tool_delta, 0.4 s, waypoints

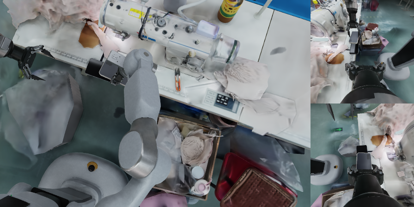R -167 1149 304, -38 91 16, 41 1 91, 77. L -424 1090 300, 56 80 -20, -33 -1 -94, 96. Camera 1211, 0 99 15, 100 0 0

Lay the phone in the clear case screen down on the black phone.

R509499502502500494459 L495508487500500501501
